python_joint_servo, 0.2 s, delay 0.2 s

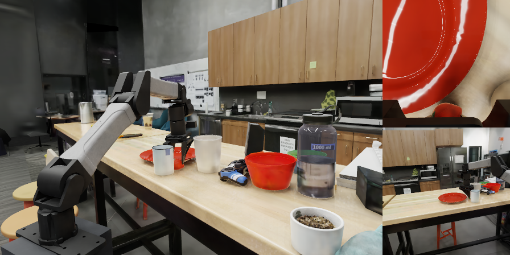R joints 5 147 140 -78 1 -8, 467 29 33, 8 -1 -100, 21 -98 2, 40. Camera -258 -463 268, 86 50 -13, 50 -86 -3
arm.servo_j([0.079, 2.564, 2.443, -1.368, 0.012, -0.137])
arm.gripper.move(0.040)

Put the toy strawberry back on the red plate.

arm.servo_j([0.079, 2.451, 2.414, -1.351, 0.011, -0.134])
arm.gripper.move(0.030)
